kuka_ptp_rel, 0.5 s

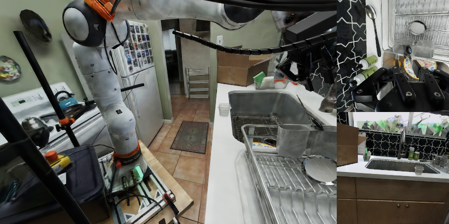R joints -1 -4 -47 -106 -4 129 -88, 498 425 278, 33 29 -90, -68 -59 -44, 36. Camera 572 -78 410, -77 46 -44, 56 82 -13

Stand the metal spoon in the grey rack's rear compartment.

END
